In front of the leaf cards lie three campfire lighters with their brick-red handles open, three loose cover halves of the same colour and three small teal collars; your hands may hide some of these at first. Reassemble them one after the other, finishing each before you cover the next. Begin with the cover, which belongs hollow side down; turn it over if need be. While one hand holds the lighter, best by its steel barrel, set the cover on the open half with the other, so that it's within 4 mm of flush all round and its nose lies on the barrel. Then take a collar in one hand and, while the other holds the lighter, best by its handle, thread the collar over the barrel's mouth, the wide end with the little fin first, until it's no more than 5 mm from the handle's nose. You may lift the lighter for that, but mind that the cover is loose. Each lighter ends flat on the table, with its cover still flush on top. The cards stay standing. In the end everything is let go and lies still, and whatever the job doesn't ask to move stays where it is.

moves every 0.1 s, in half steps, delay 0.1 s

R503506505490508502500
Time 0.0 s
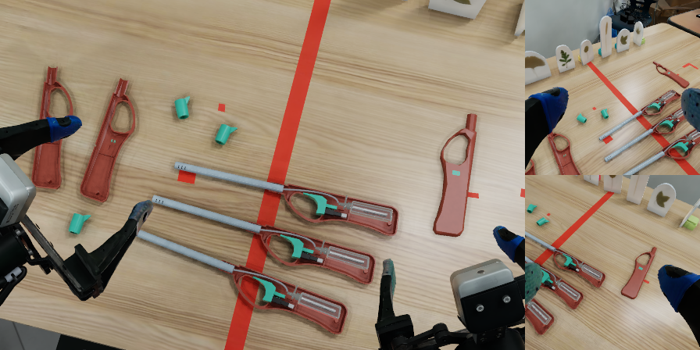C573 R540681291480541589596489526095e540644193 L467667305575518564565498424094e409643223

R505512511480514503500
R517534539472524504460
R529562561463530507460
R537582578462530505460
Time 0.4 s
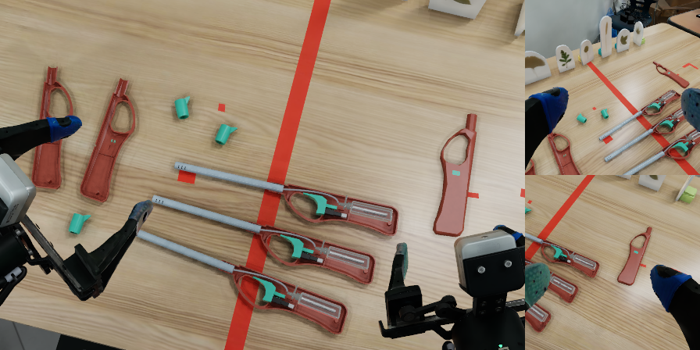C573 R544687295491556582599494514072e540649199 L467667305575518564565498424094e409643223

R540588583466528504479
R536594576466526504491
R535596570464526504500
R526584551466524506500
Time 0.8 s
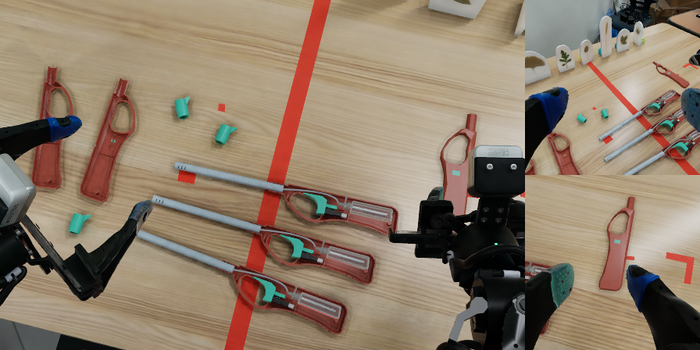C573 R553707312506577563600499492042e540660223 L467667305575518564565498424094e409643223

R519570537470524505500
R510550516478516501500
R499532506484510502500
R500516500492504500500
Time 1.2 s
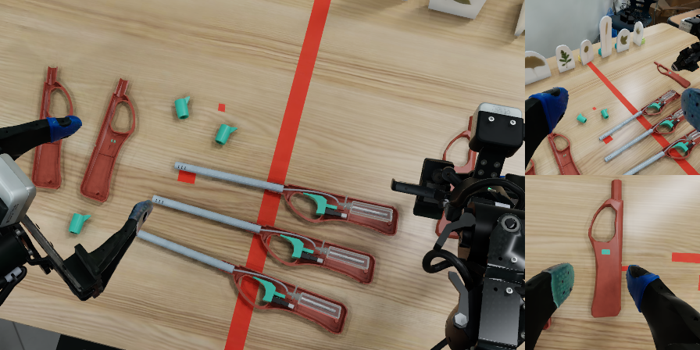C573 R556718317511586550598500479042e538662237 L467667305575518564565498424094e409643223

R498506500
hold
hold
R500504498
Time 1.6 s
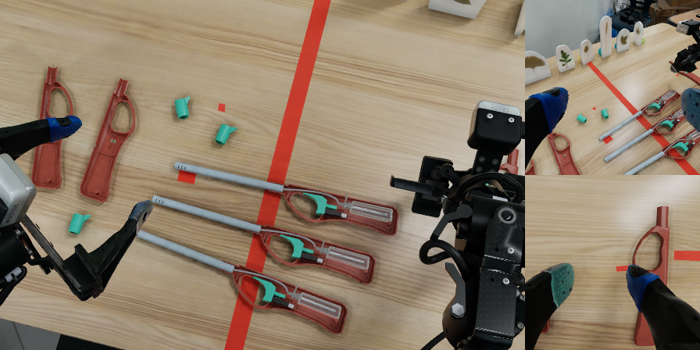C573 R556718317511587549598499479042e538662238 L467667305575518564565498424094e409643223

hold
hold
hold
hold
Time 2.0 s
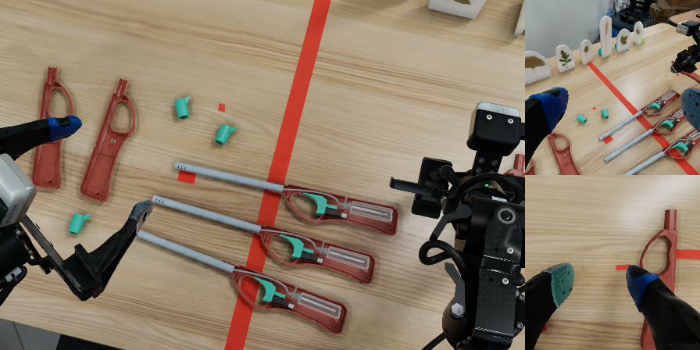C573 R556719317511587548598499479042e538662238 L467667305575518564565498424094e409643223

R508486490
R518474481500502502500
R542476461
R564484446
R563502442
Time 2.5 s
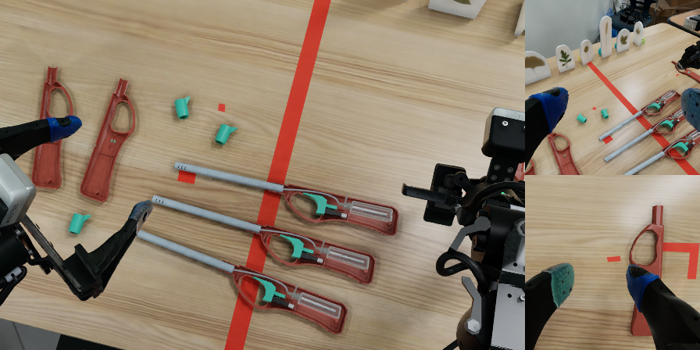C573 R561715311510587549598500479042e541661234 L467667305575518564565498424094e409643223

R553514453500504498500
R532522470
R520524479
R510514489
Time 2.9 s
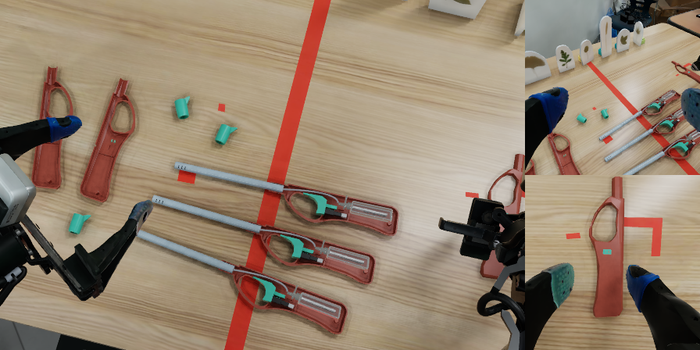C573 R568717305512587549598499478042e543660229 L467667305575518564565498424094e409643223

R507506494
R505500497
R505500497
R505500497
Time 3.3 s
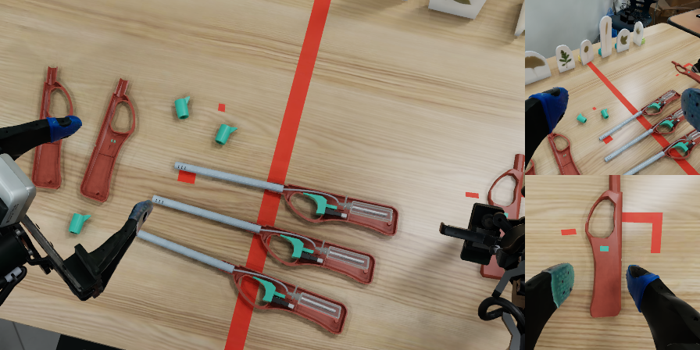C573 R568719304511587548598500478042e543660229 L467667305575518564565498424094e409643223

R505500497
R505500497
R504498499
hold
hold
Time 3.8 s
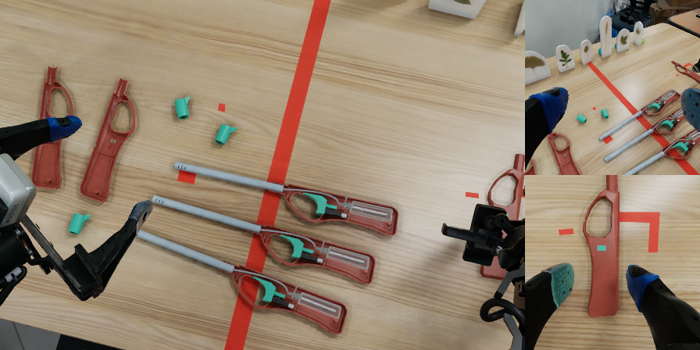C573 R568719304512587548597499478042e543660229 L467667305575518564565498424094e409643223

hold
R500516502
R499532504
R497534503
R489528507
R493520506 Le488492509
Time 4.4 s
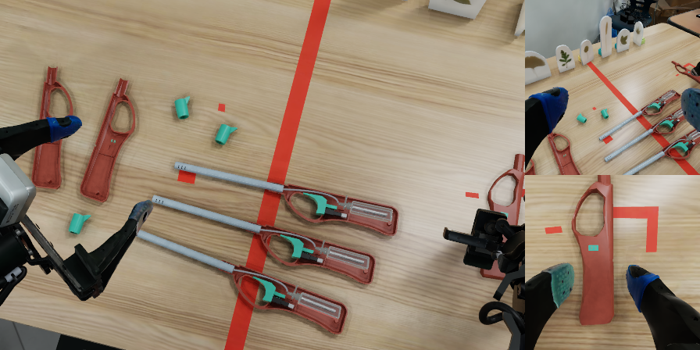C573 R570724304513587548597499476042e543660230 L467667305575518564565498424094e409643223

R493514506 Le486490509
R493508506
R493502506
R493500506502500500474
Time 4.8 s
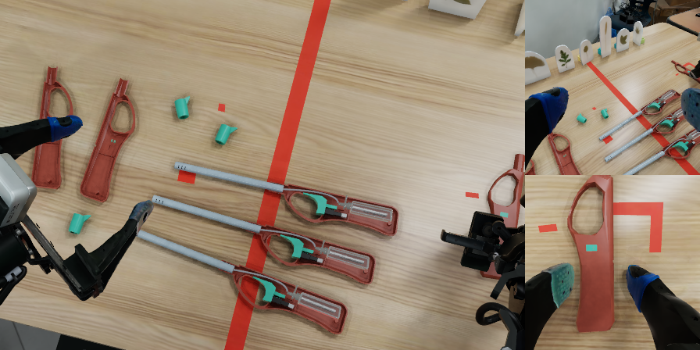C573 R570726304513587548597499476042e543660232 L467667305575518563565499424094e408642224

R493500506502500500474
R493500504500498500485
R493500504500498500488
R495500503500498500488
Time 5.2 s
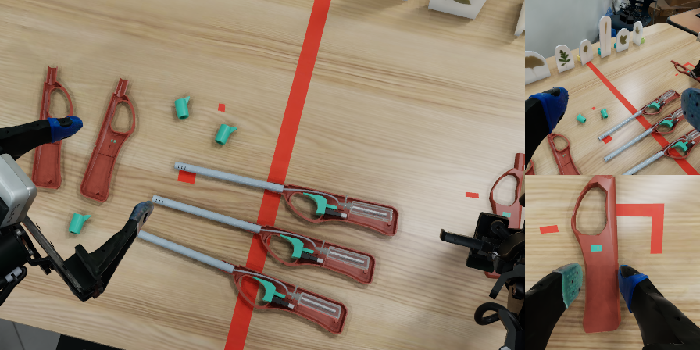C573 R570726304513587548597499477029e543660232 L468667305575518563565498424094e407642224

R495500503500500500488
R496480499500496500490 L502502500499508506460
R497460497500494500490 L502502500499514513460
R485448489500470500490 L505518495497526523460
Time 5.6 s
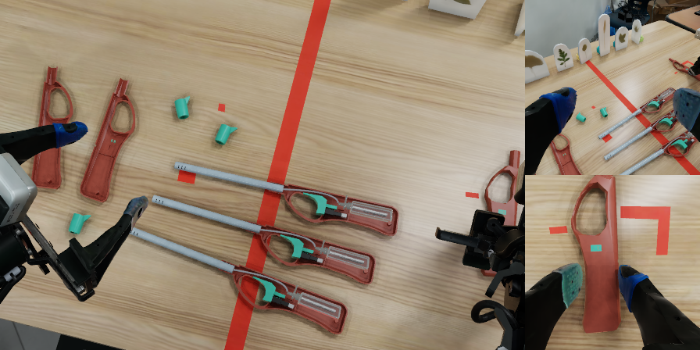C573 R568724305511587548598499479029e543660230 L467668305576521561563499422071e406641226

R469448482502450500490 L508528492497536530462
R439456469501440498490 L512550489496542534474e458482577
R413462461500438498490 L513566485496542536489e465484586
R388472452498438499490 L514582480496544538500
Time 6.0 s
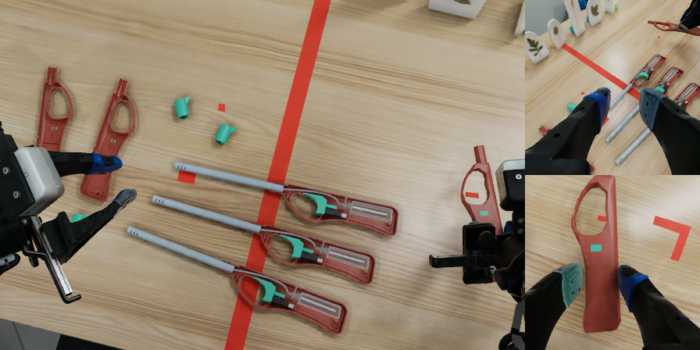C573 R558714301495586550599499512029e547657223 L470675302583539540541507409024e400639237

R386476451500440498490 L516588480494544538500
R379484448500442498490 L516594482494542538500
R379488448500444498490e521478477 L519596485496542536500e526534570
R376494451502440501490e525480494 L521594483496542534500e533534572
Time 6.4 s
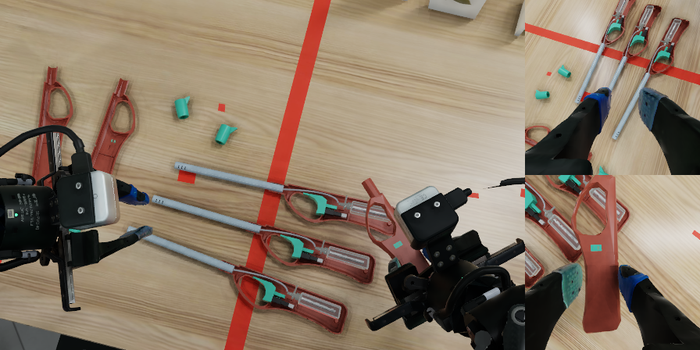C573 R531710291473587542583499555029e548655216 L474696297576564510505510401024e402643252

R382500453502438501490 L515592486496544536500
R402512459500440500490 L518578488495540532500
R421516471500442500490 L515568492495538532500
R455520482500454500490e524496544 L508548498496530526500
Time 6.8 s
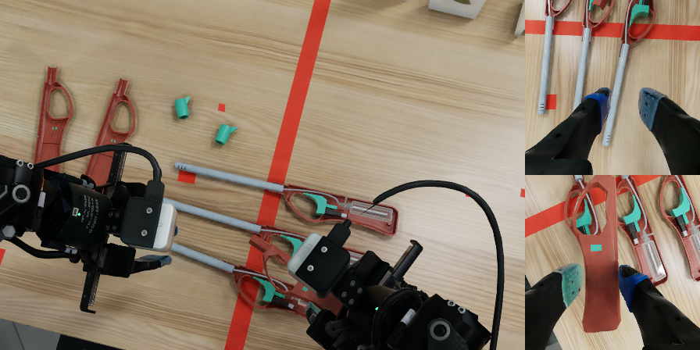C573 R510712283458586528553498585029e551653218 L476713293558580488475503403024e408647267

R481522490500464498490e533488546 L505532503498524519500
R507518496501478494490 L499520506501516512500
R504510501501488498490 L502510501500510508500
R504504499 L502504501501504504500
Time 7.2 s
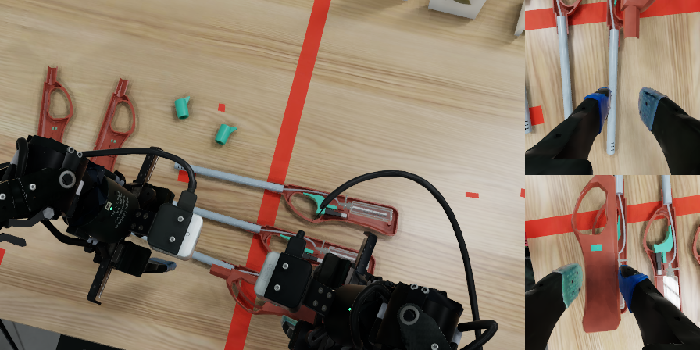C573 R506715282453586521537498593029e554653224 L476718293548585481465499407024e412646276

R506504499e512492509 L504500501
R506502501e512492509 L504498501
R509502502 L504498501
R507500503 L505498503
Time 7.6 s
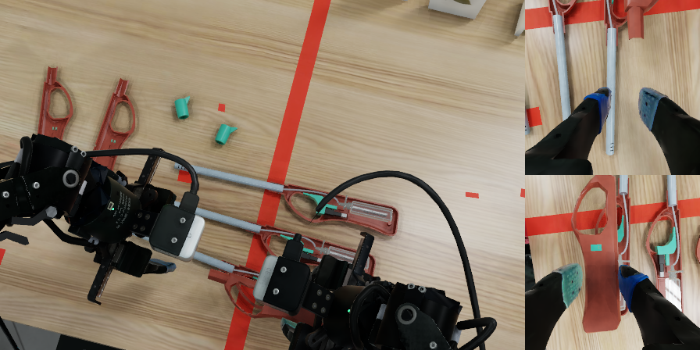C573 R506715281453586520535498593029e555652225 L476718293548586481464499407024e413646277

R506500501 L505498503
R506500501
hold
hold
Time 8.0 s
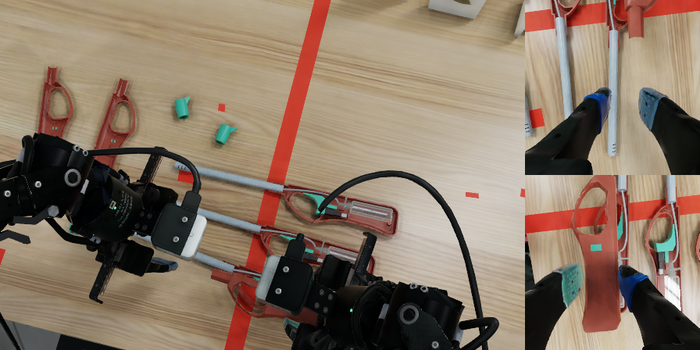C573 R507715281454586520536498593029e555652225 L477718293548586481464499407024e414646277

hold
R503508503498504500490 L503518503500502500500
R504516507498506500490 L506534509
R502524510498506500490 L504536507
R498526511500506500490e506498525 L500528510
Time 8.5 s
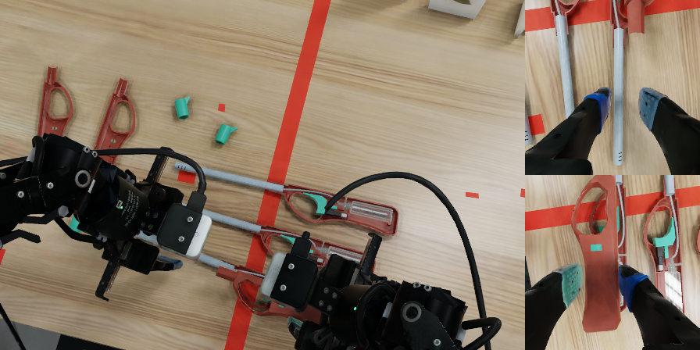C573 R508717282454587520539499592029e555652225 L478722295548586481463500407024e416647278

R499522506e513492528 L500520508
R502516500 L499514506
R504508499 L498508500
hold
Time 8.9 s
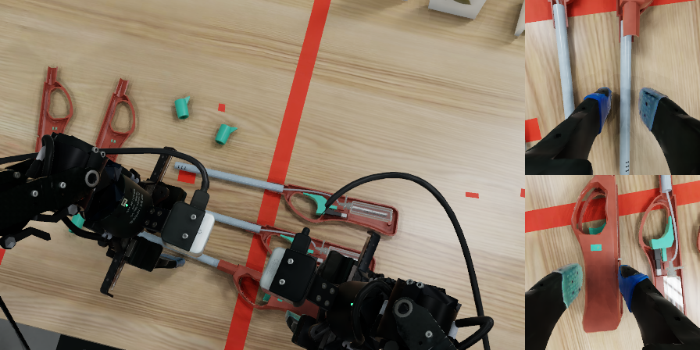C573 R508721283455587521541499591028e556652229 L478725296547586480463499407024e419649279

L500502498500500498476
L500502498500500498476
L498502500500500500489
L498502500500500500492
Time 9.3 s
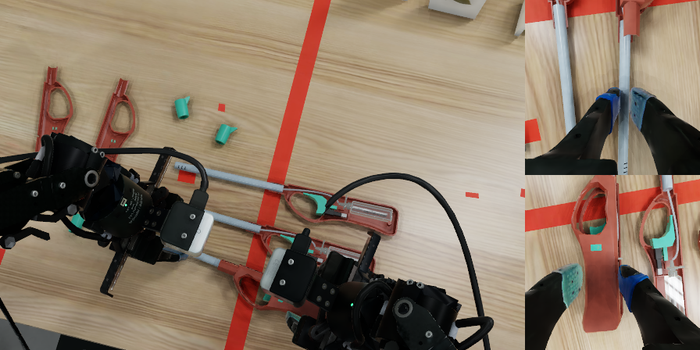C573 R508721283455587521541499591028e556652229 L478725296548585480463499407008e419649279

L500502500500500500492
L500502500500500500492
L500500498
hold
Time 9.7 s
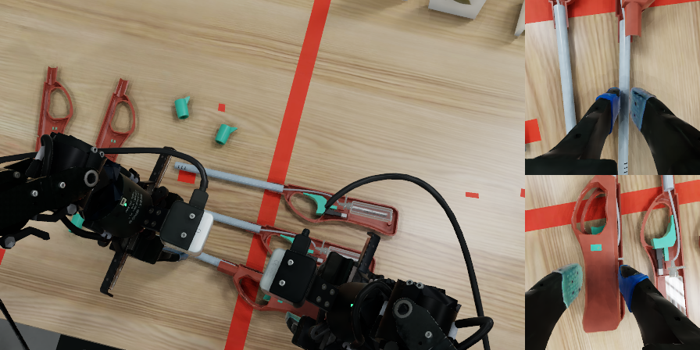C573 R508721283455587521540499591028e556652229 L478725296549585480463499407008e419649279

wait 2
R501506504
R501510506500498500490
R501510506
R499508504e506494519
R498506500e508492517
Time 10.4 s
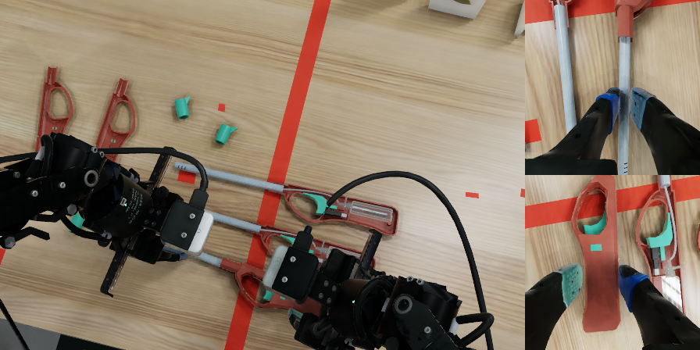C573 R508723284454586521540499592028e556652230 L478725296549585480463499407008e419649279

hold
R504502499
hold
hold
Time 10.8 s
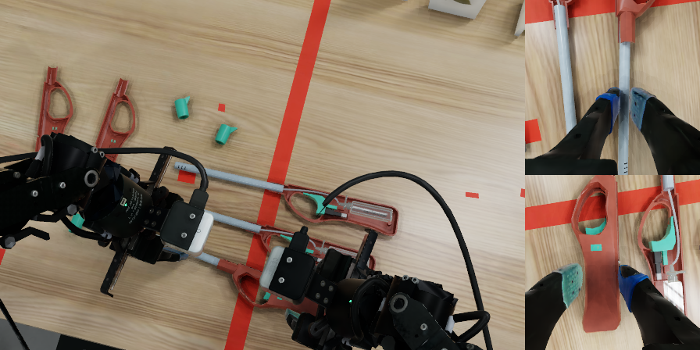C573 R508723284454587521539499592028e557651232 L478725296549585480463499407008e419649279

R502500500500500500514
R502500500500500500511
R502500500500500500508
hold
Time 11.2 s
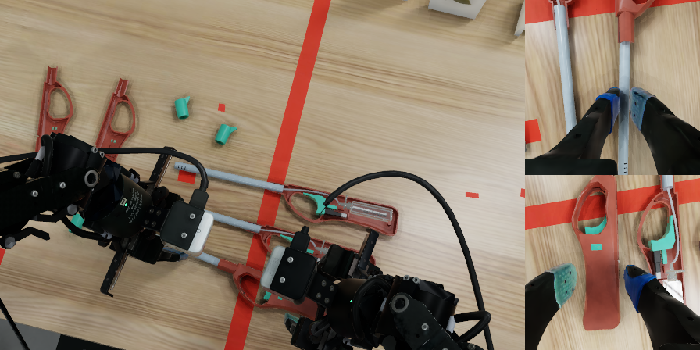C573 R508723284454587521539499592039e557651232 L478725296549585480463499407008e419649279

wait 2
R500506500500498500500
R500512500500496500500
R500510500
R496508499
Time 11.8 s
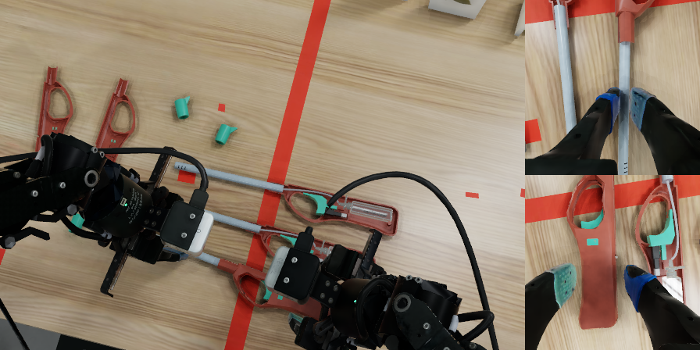C573 R509725285455587521539498592039e557651233 L478725296549585480463499407008e419649279

R496508499500496500500e506494517
R496506499e508492517
hold
R502500500500500500479
